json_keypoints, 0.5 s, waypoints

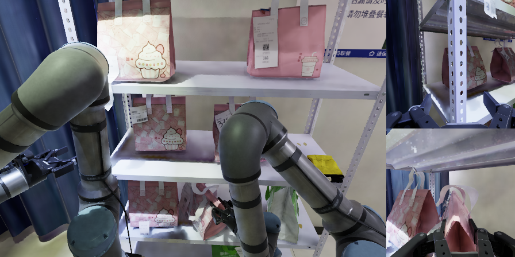R 399 28 203, 72 69 0, 69 -72 0, 42. L 250 534 517, 91 -42 0, -42 -91 0, 88. Camera -349 10 966, 87 14 -47, 16 -99 0
{"right": {"points": [312.4, -54.4, 202.4, 378.0, 50.8, 203.1, 420.9, 5.6, 202.9]}, "left": {"points": [141.0, 584.9, 516.7, 226.9, 485.3, 516.7, 272.5, 582.7, 516.6]}}

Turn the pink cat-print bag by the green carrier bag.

{"right": {"points": [300.6, -73.7, 202.6, 346.1, 47.8, 203.3, 418.6, -19.7, 203.0]}, "left": {"points": [141.1, 585.1, 516.8, 226.8, 485.3, 516.8, 272.6, 582.7, 516.7]}}
